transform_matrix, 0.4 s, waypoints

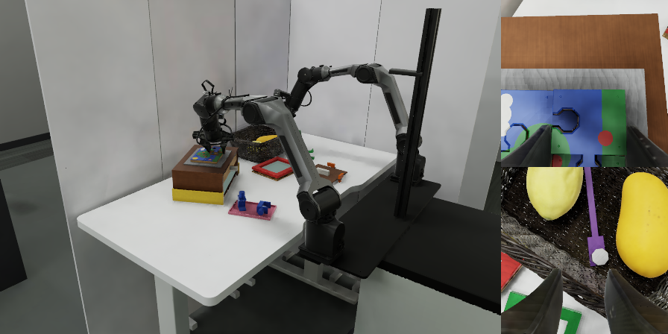R 504 -249 146, 36 21 -91, 56 -83 3, 28. L 512 136 137, 26 -47 -84, -88 -48 -1, 45. Camera -441 1112 636, 59 -71 -38, -77 -64 1
right matrix: 0.744 0.563 0.359 0.504 0.522 -0.826 0.212 -0.249 0.416 0.030 -0.909 0.146; gripper: 0.028
left matrix: 0.401 -0.878 0.262 0.512 -0.741 -0.479 -0.471 0.136 0.539 -0.006 -0.843 0.137; gripper: 0.045

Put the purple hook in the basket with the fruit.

right matrix: 0.816 0.252 0.520 0.396 0.233 -0.967 0.103 -0.240 0.529 0.037 -0.848 0.170
left matrix: 0.403 -0.877 0.262 0.513 -0.739 -0.481 -0.472 0.136 0.540 -0.004 -0.842 0.134; gripper: 0.034
